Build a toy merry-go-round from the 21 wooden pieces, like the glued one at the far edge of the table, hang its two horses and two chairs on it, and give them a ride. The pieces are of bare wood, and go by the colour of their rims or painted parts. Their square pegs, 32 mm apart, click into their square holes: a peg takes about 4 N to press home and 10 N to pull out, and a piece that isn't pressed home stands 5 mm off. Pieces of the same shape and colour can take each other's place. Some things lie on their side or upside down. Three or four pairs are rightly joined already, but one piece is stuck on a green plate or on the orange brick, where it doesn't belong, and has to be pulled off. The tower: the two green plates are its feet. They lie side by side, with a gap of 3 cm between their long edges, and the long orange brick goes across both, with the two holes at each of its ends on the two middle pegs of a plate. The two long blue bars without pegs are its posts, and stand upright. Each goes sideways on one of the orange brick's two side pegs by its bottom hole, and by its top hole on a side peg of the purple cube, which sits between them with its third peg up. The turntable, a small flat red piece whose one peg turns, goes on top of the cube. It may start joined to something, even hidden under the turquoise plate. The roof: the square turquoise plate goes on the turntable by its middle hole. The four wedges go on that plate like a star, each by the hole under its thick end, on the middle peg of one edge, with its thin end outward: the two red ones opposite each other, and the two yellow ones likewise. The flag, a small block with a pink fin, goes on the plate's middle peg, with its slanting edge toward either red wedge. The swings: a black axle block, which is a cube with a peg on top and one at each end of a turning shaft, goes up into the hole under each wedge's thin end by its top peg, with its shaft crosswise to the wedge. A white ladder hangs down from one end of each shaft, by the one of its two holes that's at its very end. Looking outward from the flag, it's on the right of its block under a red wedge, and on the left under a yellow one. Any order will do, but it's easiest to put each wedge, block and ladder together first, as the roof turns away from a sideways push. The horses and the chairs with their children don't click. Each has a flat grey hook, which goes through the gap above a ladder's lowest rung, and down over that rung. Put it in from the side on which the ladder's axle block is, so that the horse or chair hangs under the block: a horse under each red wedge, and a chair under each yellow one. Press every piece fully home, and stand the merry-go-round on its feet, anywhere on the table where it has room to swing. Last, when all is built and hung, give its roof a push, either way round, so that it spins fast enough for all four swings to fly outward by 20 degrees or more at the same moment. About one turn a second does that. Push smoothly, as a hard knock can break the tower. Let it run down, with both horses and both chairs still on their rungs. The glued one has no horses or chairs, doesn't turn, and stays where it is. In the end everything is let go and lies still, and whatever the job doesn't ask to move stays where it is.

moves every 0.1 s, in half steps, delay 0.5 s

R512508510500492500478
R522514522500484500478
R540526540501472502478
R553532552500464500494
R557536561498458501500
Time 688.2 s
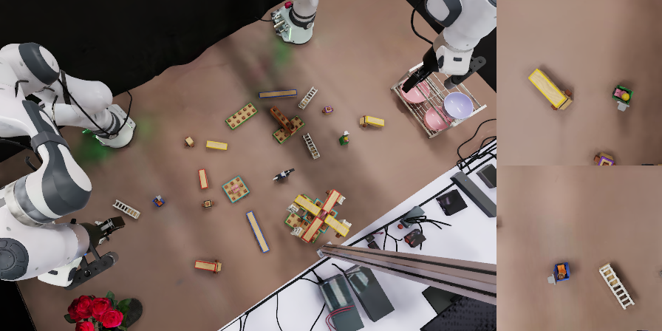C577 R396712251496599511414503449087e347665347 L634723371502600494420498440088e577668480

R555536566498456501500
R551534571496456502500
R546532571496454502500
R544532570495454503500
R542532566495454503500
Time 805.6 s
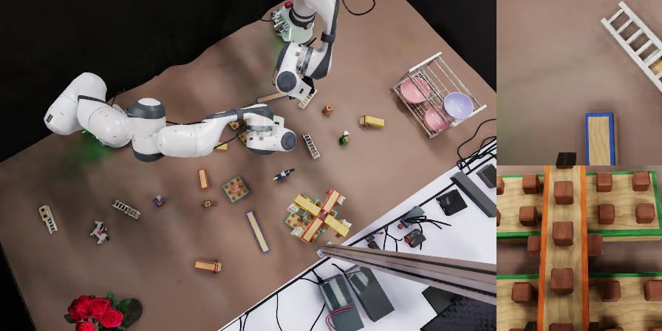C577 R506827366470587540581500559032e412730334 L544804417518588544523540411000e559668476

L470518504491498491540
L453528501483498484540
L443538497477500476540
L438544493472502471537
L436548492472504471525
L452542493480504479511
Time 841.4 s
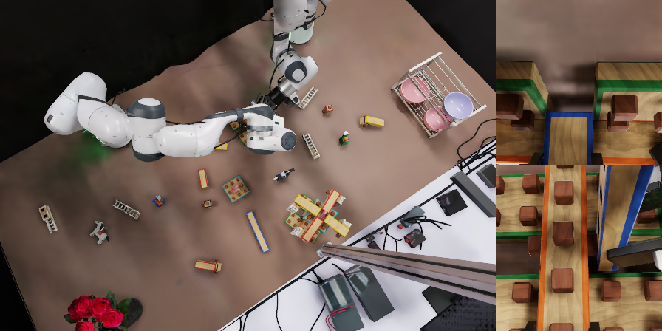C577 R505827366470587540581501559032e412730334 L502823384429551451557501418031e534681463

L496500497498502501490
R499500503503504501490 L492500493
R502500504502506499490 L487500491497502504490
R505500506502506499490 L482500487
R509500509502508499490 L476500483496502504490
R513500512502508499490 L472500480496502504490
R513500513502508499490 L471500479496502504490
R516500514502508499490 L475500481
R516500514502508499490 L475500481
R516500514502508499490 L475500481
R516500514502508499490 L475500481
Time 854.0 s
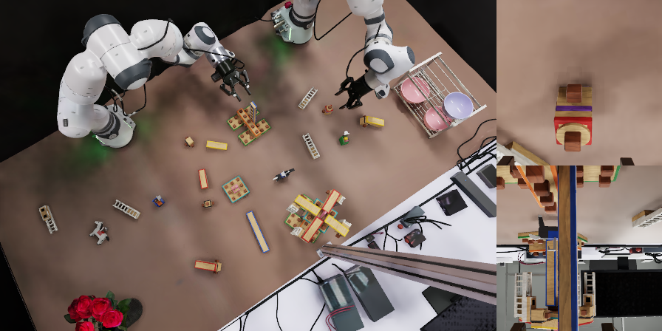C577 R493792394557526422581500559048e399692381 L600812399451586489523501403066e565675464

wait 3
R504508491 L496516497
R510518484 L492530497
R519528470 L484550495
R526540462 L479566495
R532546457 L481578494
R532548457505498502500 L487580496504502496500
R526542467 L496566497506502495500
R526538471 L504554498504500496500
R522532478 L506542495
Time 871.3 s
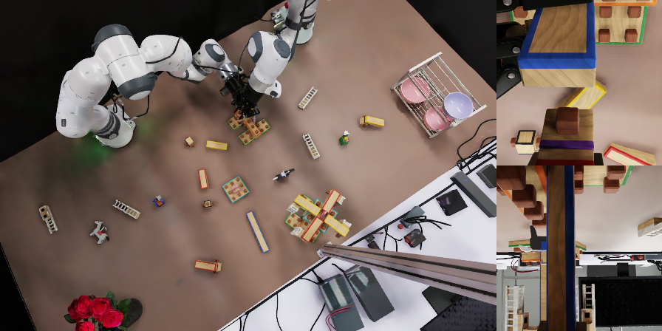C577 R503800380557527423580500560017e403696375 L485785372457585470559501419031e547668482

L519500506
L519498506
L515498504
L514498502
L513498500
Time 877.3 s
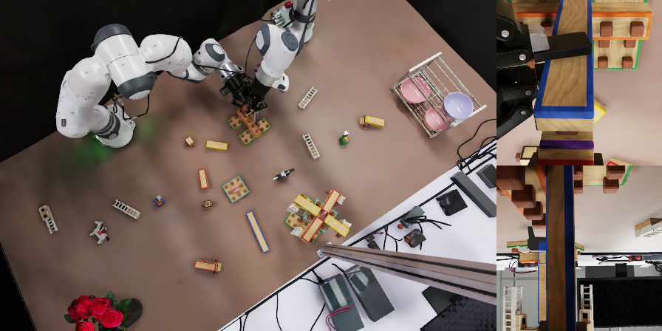C577 R503800381558527423580500560017e403696375 L493784377459587472559501419031e552665487

R500500504 L487508488
R500500504 L490508489
R500500504 L494508492
L494508492
L495508494
L495508494
L495508494
L495508494
L496506493
L496506493
L496506493
L496506493
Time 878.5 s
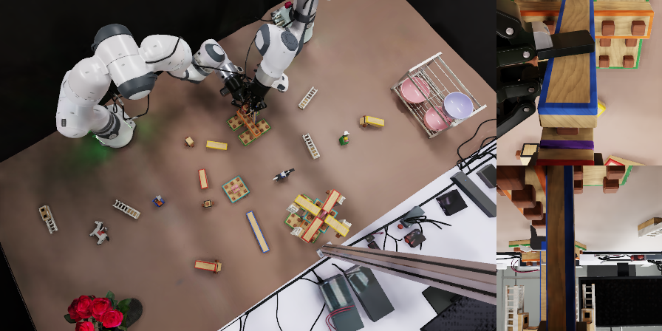C577 R502800380558527423580500560017e403696375 L492783377459587471559501419031e552665487

L496506493
L496506493
L496506493
L496504493
L495500494
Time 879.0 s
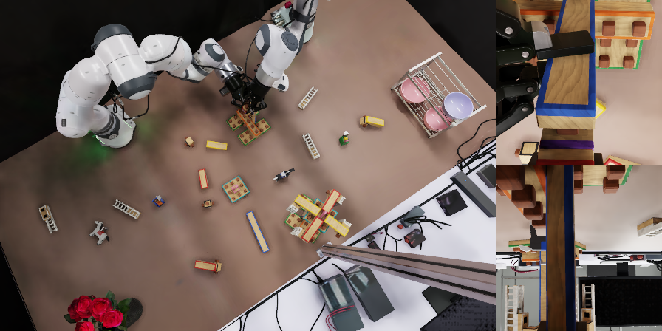C577 R502800381558527423580500560017e403696375 L492783377458586471560502420031e552665487

L496498496
L496498497
L496496497
R504500503 L497494499
R502500504 L497496499
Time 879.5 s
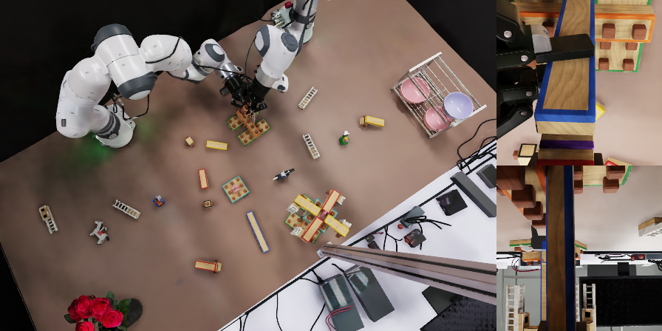C577 R502800380557527423580500560017e403696375 L492784377459586471560502420031e551666487

R502500504
R502500504
R502500504
hold
hold
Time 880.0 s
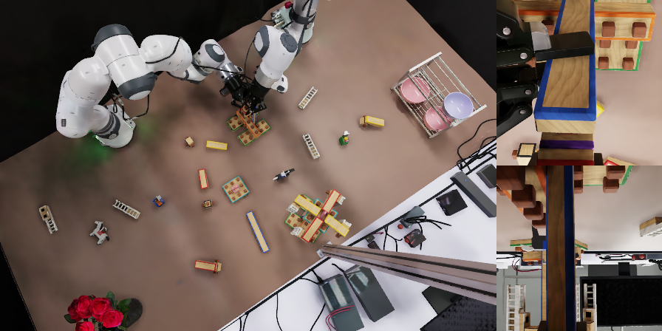C577 R502800380557527422580500559017e403696375 L492784376459586471560502420031e551666486

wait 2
L501498502
L501498502500502500490
L504498503
L504498503
L504498504
L504498504
L504498504
L507498505
L507498505
L507498505
L507498505
L507498505
L507498505
L507496505
L504496504
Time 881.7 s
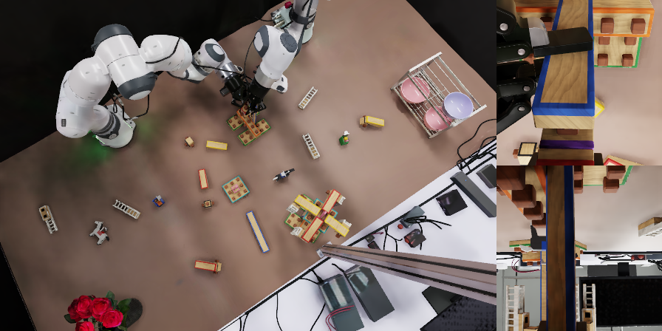C577 R502800380557527423580500560017e403696375 L491784376459586471559501420031e551666486

L503496505
L500496504
hold
hold
hold
hold
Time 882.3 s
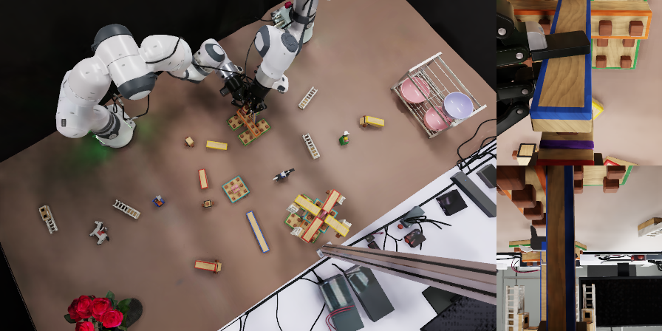C577 R502800381557527423580500560017e403696375 L492784376459586471560501420031e551666486

hold
hold
L501504497
L501504497
L501504497
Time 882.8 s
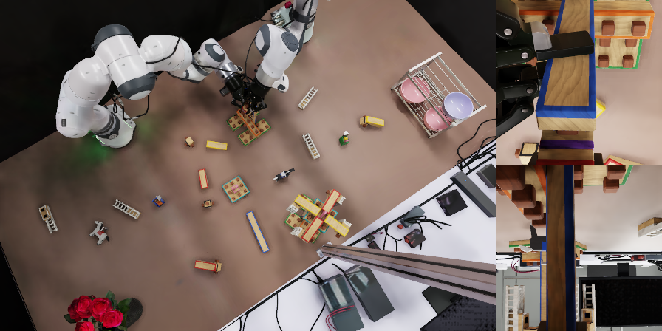C577 R503800381557527423580500560017e403696375 L492784377458586471559502419031e552665487

L499504498
L502504499
L503504501
L503504501
L504504503
L506504504
L506504504
L506504504
L506504504
L506504504
L506502504
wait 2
L504498504
L508498507
R498500496501500497490 L512498510
R496500496502500495490 L514498511501500497490
R491500491503500492490 L518498513
R486500489504500491490 L521498516503500496490
R481500485504500491490 L525498519
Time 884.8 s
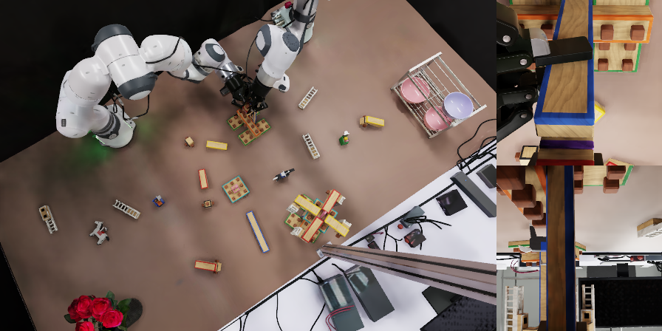C577 R503800381557527423580500560017e403696375 L493784377458586471559502419031e552665487

R478500482504500491490 L529498521504500494490
R478500482504500494490 L524500517504500494490
R475502481504500494490 L522500518
R474502479 L521502516
R472502480 L521502516
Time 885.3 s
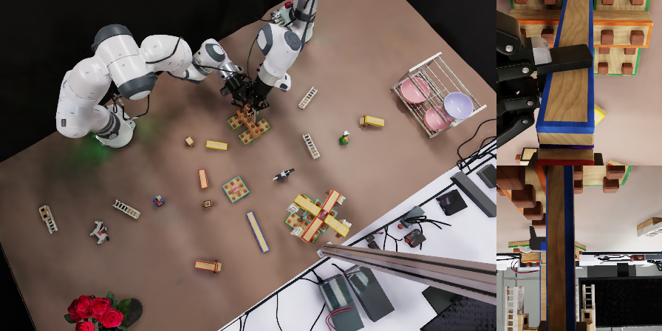C577 R503800381558527423580499560017e403696375 L495784378459586472559502419031e553665488

R471502479 L521502514
R471502479 L521502514
R478502482502502499490 L513500509502498499490
R482502487499502503490 L509500504
R486502489 L504500503
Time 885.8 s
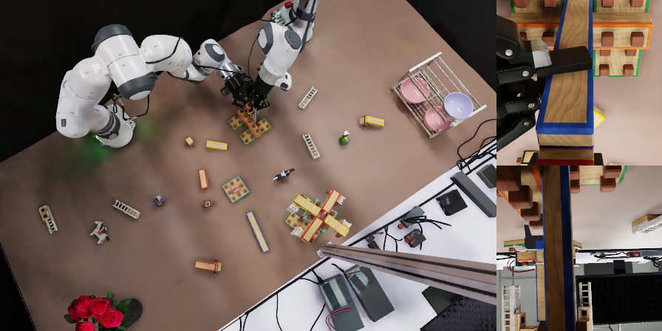C577 R503799381559526424580497560017e403696375 L495784379459587472559501419031e554665489

R488502490496502506490 L499500498
R492502493496502506490 L496500496501498502490
R496502496498502505490 L489500492
R498502496 L486500489499498503490
R496502497 L486500489
R496502497 L486500489
R496502497 L486500489
R496502497 L486500489
L486500489
L486500489
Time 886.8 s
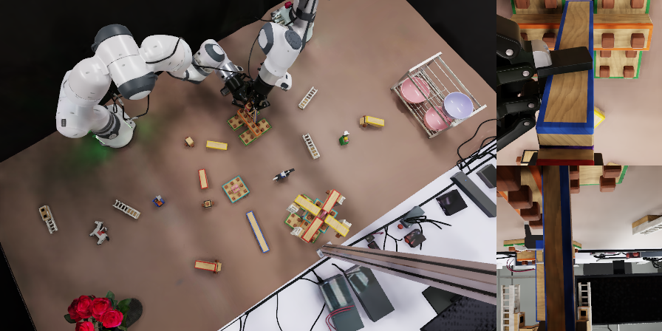C577 R503799381559526424579498561017e403696375 L495784379459587472559502419031e554665489

L486500489
L487500491
L490498494
R504500503 L493498495
R504500504 L495498498
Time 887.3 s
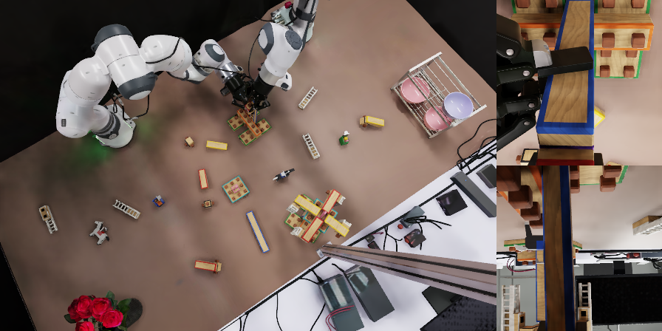C577 R503800381559526423580499561017e403696375 L495784379458586472559502420031e553665489

R505500506 L495498498
R505500506 L495498498
R504500503 L497500499
R500500500500500500490 L500500500
R500500500500500500516 L500500500500500500518
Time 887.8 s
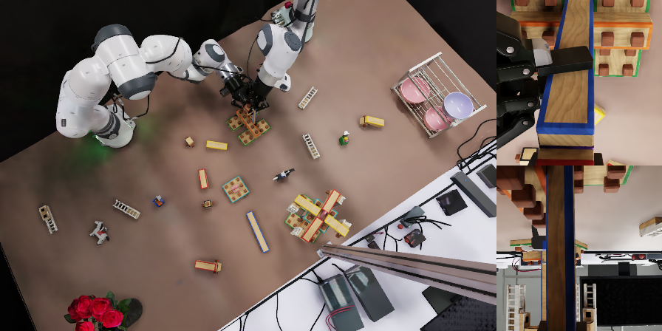C577 R502800380557526422580500559017e403696375 L494784378458586472559502420031e553665488

R500500500500500500516 L501500502500500500518
R500500500500500500516 L501500502500500500518
R498500501500500500509 L503502501500500500510
R496504500 L510504502
R494506501 L513506503
R494506501 L513506503
R493506499 L513504503
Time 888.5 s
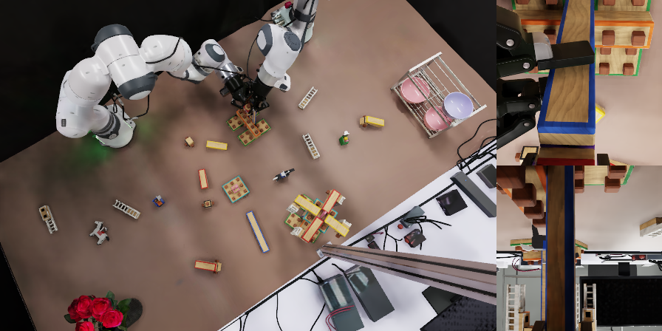C577 R503799380557526422580501559028e403696375 L494784378458586471559502420044e553665488

R494506501 L513504503
R494506501 L511502504
R496504500 L509502504
R496502500 L504500504
L504498503
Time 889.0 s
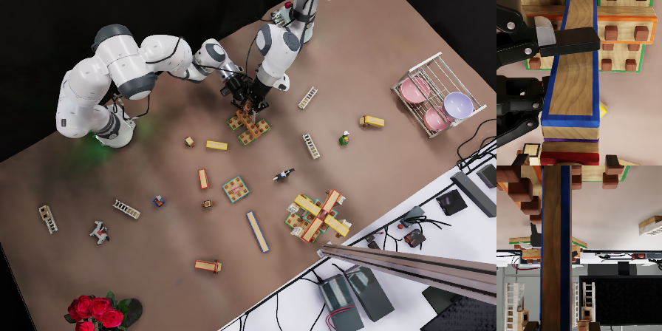C577 R503799380557526422580501559032e403696375 L493784378458586472559503420049e552665488

L509480509
L516464514
L523446520
L530432528
R490494512 L533430535504504498500
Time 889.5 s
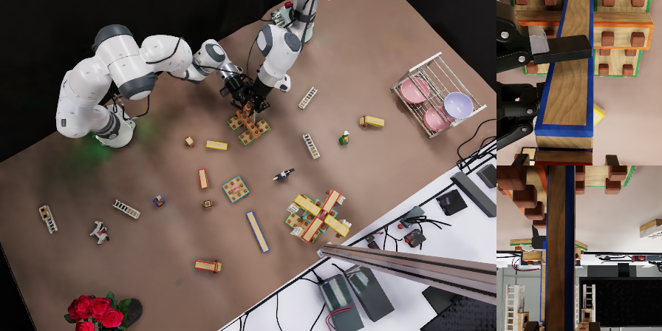C577 R502800380557527422580502560032e403696375 L494785378458586472560502420049e553665488

R481488525 L535436538505506497500
R471484537 L541444538506508495500
R465480547 L544452534508510494500
R465478542500504500500 L555456533507512492500
R469476536503506501500 L564454530508514489500
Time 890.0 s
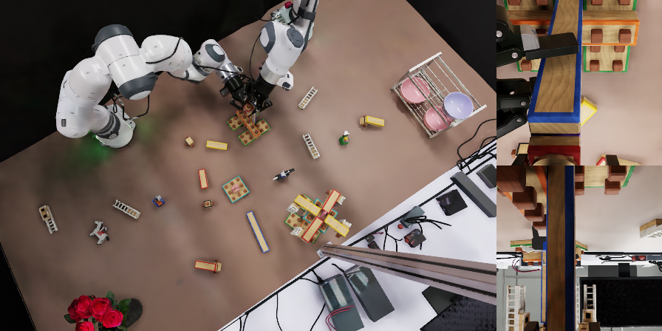C577 R502800380557527422580501559032e403696375 L497781377459586470559500419049e555665490

R473474527503510501500 L575452530507516487500
R479472521505514502500 L582448530506518486500
R483466524508520503500 L587446526506520486500
R484460530509522504500 L589446522506522486500
R484450539512528505533 L591448521506522486500
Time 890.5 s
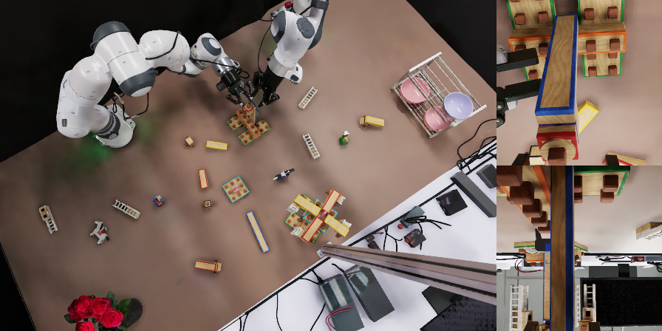C577 R497799388556527422581501559032e402696378 L505771381460588474553499415049e562663500

R482442545513532509533 L592452519505522484500
R486426547516538510532 L595458520505522484500
R492414547517542512520 L595462520504522482500
R503436532514530511506 L571472516504516487500
R512434523516532510500 L571476516504516487500
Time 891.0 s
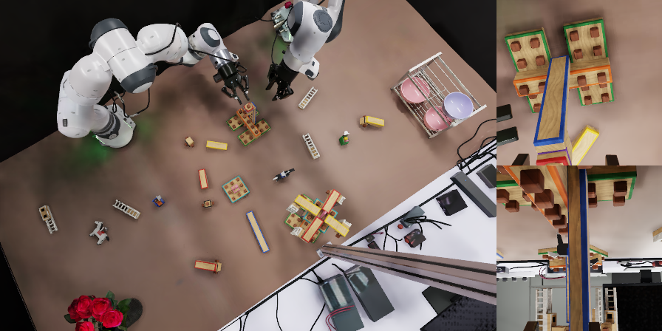C577 R492797392549531418586500551032e402695380 L518764384464591480544498410049e566663506

R514434515519536511500 L575480516504518487500
R515448508514530511500 L564484515504514487500
R521442503518534509500 L575484516504514487500e496500509
R522438496521540507500 L582484517505516484500e496500509
R520458495517532507500 L569486517504514487500
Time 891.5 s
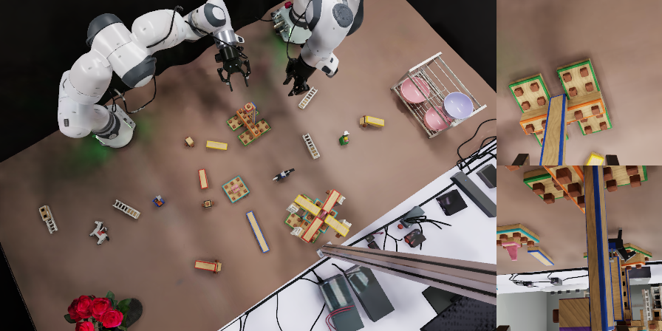C577 R487783400528540413596498529065e400695384 L535758386469594486531496405049e569663511

R520466472521534507500 L575486516504514487500
R517478449523538506500 L580490518505518484500
R512494429522542504500 L595494520506520481500
R513502415523542502500 L604496520506520481500
R513514418522540500500 L607500518506520481500
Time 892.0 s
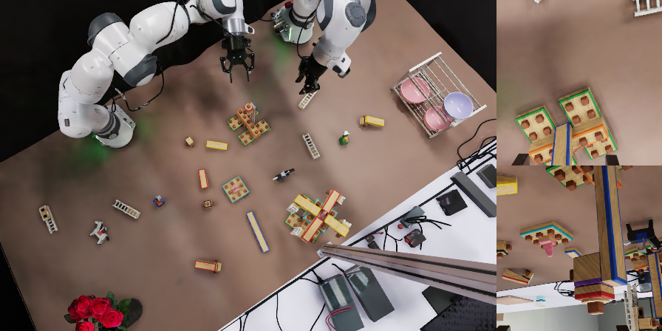C577 R487769400508549413600498508065e401696385 L547757388474596490521495402049e570663511

R508520427520538499500 L607504518506520481500
R507522438518534496500 L606508516506520481500
R504524446516532496500 L606512514508520480500
R507518465512522496500 L577508511508514485500
R509518469511520495500 L572510509508514485500
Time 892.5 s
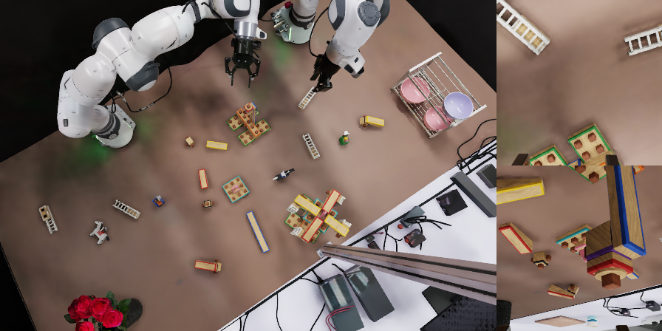C577 R488765390488558420599500486065e403698382 L561757390480598493509495401049e570663512

R510518475511518495500 L568510506508512485500
R510518475511518495500 L570510505508512485500
R513514478511514495500 L557506503507508487500
R516514479511512495500 L553506503507508487500
R517514480511512495500 L547504501507506487500
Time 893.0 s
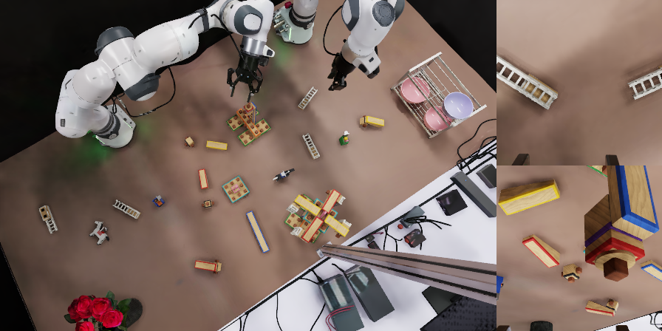C577 R487767380475564427595501469065e405698375 L576759393487599495497494400049e571663512

R515514481509510496500 L547504499505506488500
R516512483508510494500 L545504500506504490500
R515512486508510494500 L544504498506504490500
R515512486508510494500 L542502499506504490500
R515512486509508496500 L541502497505504488500
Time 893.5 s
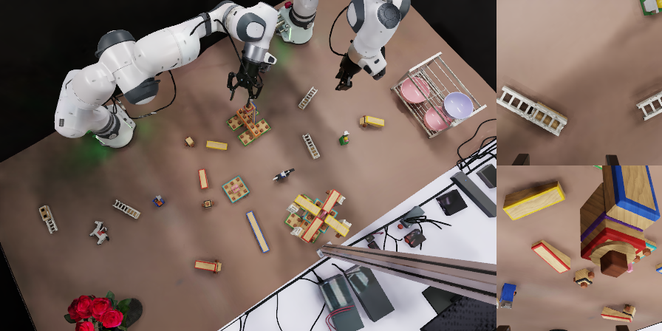C577 R486769375470567432592501460065e405699372 L585761394491600497489496401049e571663511

R515512486507508496500 L539502498505504488500
R516510487507506496500 L534500496504502491500
R515508490506506495500 L529498495504500491500
R517508494504504496500 L524498495503500492500
R515508495504504496500 L524498495503500492500
